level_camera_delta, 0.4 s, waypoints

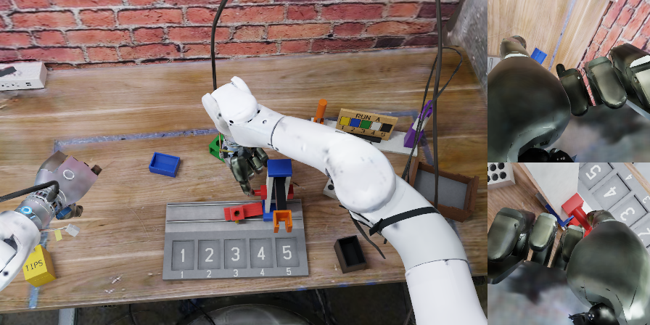R 16 1007 496, 31 69 -65, 0 -69 -73, 11, tips 4 -151 241, 3 -169 243, 12 -136 156, 36 -137 149, 50 -146 133. L -330 865 430, -29 91 30, 25 -23 94, 58, tips -47 137 231, -45 207 228, -16 150 130, 6 152 125, 21 164 111. Camera 1134, 0 87 50, 100 0 0

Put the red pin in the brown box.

R487499499499500500489i500501500 L500500500500500500502t500500500i500499500l500500500
